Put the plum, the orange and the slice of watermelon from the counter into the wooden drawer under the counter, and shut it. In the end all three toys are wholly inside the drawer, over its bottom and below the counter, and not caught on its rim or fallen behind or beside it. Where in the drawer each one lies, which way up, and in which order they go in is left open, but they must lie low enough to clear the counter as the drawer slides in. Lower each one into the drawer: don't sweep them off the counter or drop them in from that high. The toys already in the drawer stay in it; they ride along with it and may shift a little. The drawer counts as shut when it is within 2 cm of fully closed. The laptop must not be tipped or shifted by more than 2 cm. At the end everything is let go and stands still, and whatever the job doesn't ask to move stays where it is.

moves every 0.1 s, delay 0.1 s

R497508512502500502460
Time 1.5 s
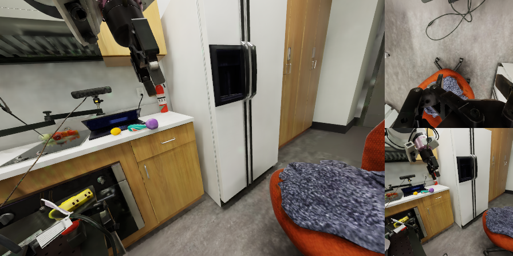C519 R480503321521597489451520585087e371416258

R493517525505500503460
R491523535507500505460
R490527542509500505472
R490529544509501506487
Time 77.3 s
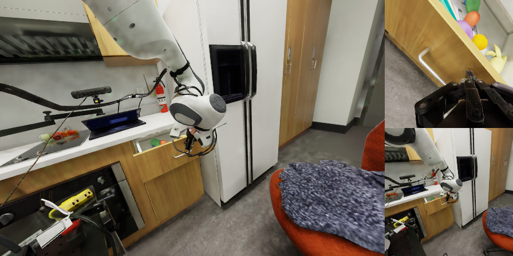C519 R478572401458564565532444576000e450446298

R476507556501504504500
R476507557501504504500
R476508558501504504500
R477508557501504503500
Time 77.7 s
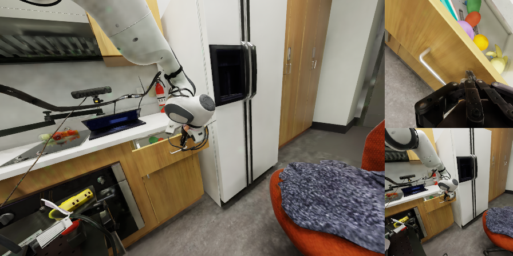C519 R471572412457564564531444577000e449448304

R476508559501505503500
R475508560501505503500
R476508558501505504500
R476507559502505504500
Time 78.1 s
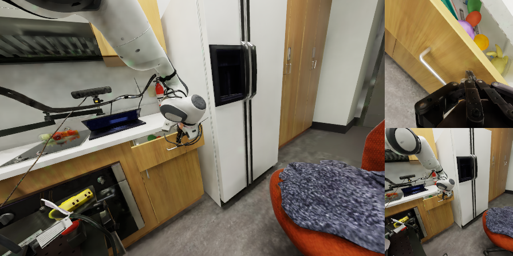C519 R464572424458564564531444577000e447451310

R477508558502505504500
R478508556502505504500
R484508546501505504500
R487508542501505504500
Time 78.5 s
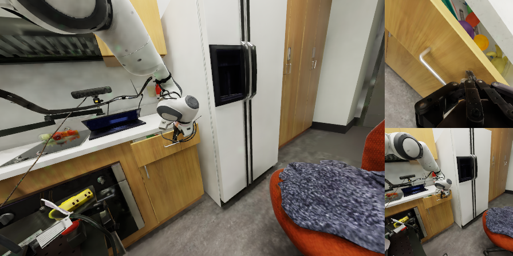C519 R458572435457564564531444577000e445454315

R489508537501505503500
R491508534501505503500
R492508532500505503500
R493508530500505503500
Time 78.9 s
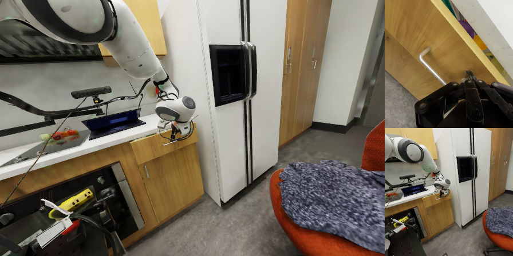C519 R454572442457563565532443576000e444457319

R494508528500505503500
R495508527500504502500
R496508526500504502500
R496508526500504502500
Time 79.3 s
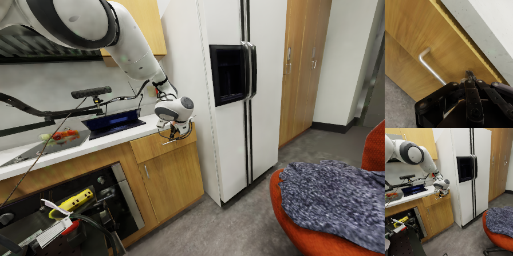C519 R452572445457563565532444576000e443458321

R497508524500504502500
R498508521500504502500
R500508519500504502500
R501508517500504502500
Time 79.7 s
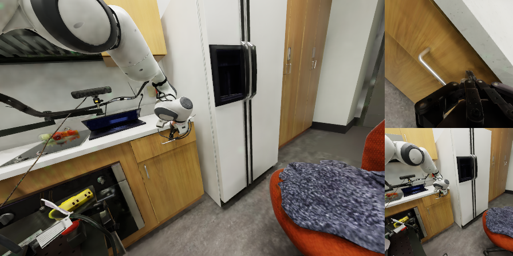C519 R451572447457562565532443576000e443460322

R501508516500504501500
R500508515499504501500
R499507514500503501500
R498505511
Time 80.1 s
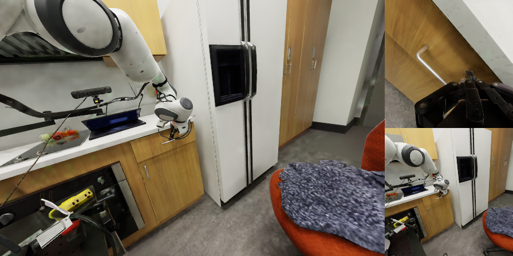C519 R451573449458562566534444575000e443461323

R498504508
R499503505
R499502504
R499501503
